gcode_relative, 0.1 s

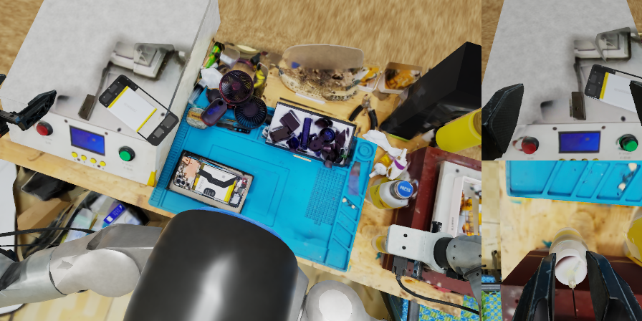R 144 -293 90, -5 26 -96, 99 10 -3, 21. L 163 385 268, 85 0 -53, 0 -100 0, 82. Camera 88 7 702, 18 6 -98, 34 -94 0

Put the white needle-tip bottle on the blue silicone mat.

T1 G91 G1 X-1.3 Y21.5 Z6.5 A1.2 B1.1 C5.8 S8.2
